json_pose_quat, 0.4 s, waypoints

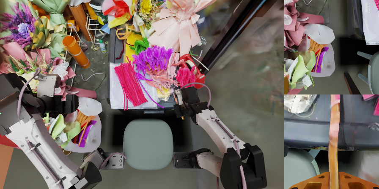R 263 -169 57, 28 7 -96, 22 -97 -1, 7. L 225 346 311, 43 -1 -90, -1 -100 0, 94. Camera 43 42 869, 35 -1 -94, 0 -100 1
{"right": {"position": [0.263, -0.169, 0.057], "rotation": [0.019, -0.983, -0.111, -0.147], "gripper": 0.007}, "left": {"position": [0.225, 0.346, 0.311], "rotation": [0.003, 0.975, -0.003, 0.222], "gripper": 0.094}}

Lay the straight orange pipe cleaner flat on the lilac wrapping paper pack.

{"right": {"position": [0.323, -0.019, 0.115], "rotation": [0.035, -0.976, -0.086, -0.196], "gripper": 0.000}, "left": {"position": [0.225, 0.345, 0.311], "rotation": [0.003, 0.975, -0.004, 0.222]}}
